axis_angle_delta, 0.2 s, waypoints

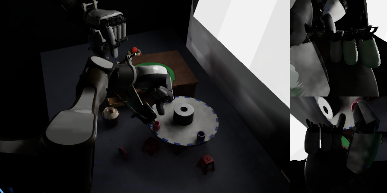R 431 -75 127, 6 -10 -99, -85 -52 0, 26, tips 30 99 69, 32 48 74, 19 75 5, 35 73 -7, 50 72 -24. L 359 131 206, -35 -80 -49, 55 -60 58, 25, tips 39 -103 66, 38 -52 68, 19 -76 8, 34 -74 -5, 46 -74 -24. Camera 222 -608 667, 25 73 -64, 95 -32 0

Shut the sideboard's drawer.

right position: -0.1 0.1 0.7; rotation: 0.04 -0.11 -0.99 0.5; gripper: 3.2; thumb: 0.0 -0.1 0.0
left position: -4.3 2.8 -3.8; rotation: 0.71 -0.66 -0.26 22.7; gripper: 0.7; thumb: 0.0 0.5 -0.1; index: -0.1 -0.4 -0.1
